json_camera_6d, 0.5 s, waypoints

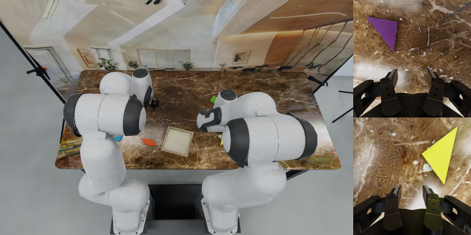R 214 60 1177, -1 48 88, 59 71 -38, 37. L -166 -42 1233, -1 48 87, 97 -20 12, 50. Camera 1144, 1 -48 -88
{"right": {"position": [0.214, 0.060, 1.177], "rotation": [0.805, -0.515, 0.295, 0.593, 0.711, -0.378], "gripper": 0.037}, "left": {"position": [-0.166, -0.042, 1.233], "rotation": [-0.236, -0.851, 0.469, 0.972, -0.202, 0.122], "gripper": 0.050}}

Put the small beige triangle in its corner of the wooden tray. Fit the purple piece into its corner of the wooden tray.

{"right": {"position": [0.324, -0.004, 1.236], "rotation": [0.999, -0.039, 0.038, 0.052, 0.874, -0.483], "gripper": 0.037}, "left": {"position": [-0.228, -0.085, 1.275], "rotation": [-0.624, -0.688, 0.370, 0.781, -0.542, 0.309], "gripper": 0.056}}
